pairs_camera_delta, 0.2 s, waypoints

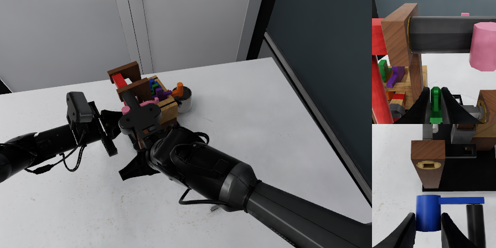R -71 73 517, -25 16 95, 86 -42 30, 22. L -143 -16 568, 85 -32 42, 51 70 -50, 10. Camera 646, 0 -58 -81

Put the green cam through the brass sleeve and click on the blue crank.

R: position x=+1 y=+0 z=+0 rotation rx=+0.2 ry=-0.1 rz=+0.3 grip=-22 | L: position x=+3 y=+4 z=-3 rotation rx=-0.4 ry=-0.4 rz=+0.3 grip=-10
